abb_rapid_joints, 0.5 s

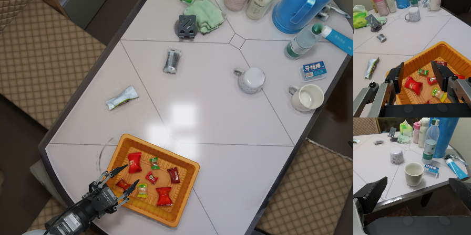R joints -98 31 69 117 50 -29 -36, 464 -309 196, 73 51 -46, 60 -80 5, 100. L joints 118 -36 -90 -120 -41 23 61, 346 324 180, 54 -60 -59, -78 -63 -8, 46. Camera 375 223 1110, 13 -2 -99, 0 -100 2
T_ROB_R: MoveAbsJ [-97.8,30.6,68.8,117.0,50.2,-29.1,-36.2], vmax, fine, tool0;
T_ROB_R: g_MoveTo 100.4;
T_ROB_L: MoveAbsJ [117.9,-35.7,-89.9,-119.8,-40.9,22.8,61.1], vmax, fine, tool0;
T_ROB_L: g_MoveTo 46.4;

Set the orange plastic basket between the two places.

T_ROB_R: MoveAbsJ [-97.2,-6.9,51.8,98.5,66.7,-10.8,-42.6], vmax, fine, tool0;
T_ROB_L: MoveAbsJ [124.5,-27.3,-95.5,-116.1,-34.0,13.2,74.3], vmax, fine, tool0;
T_ROB_L: g_MoveTo 45.7;
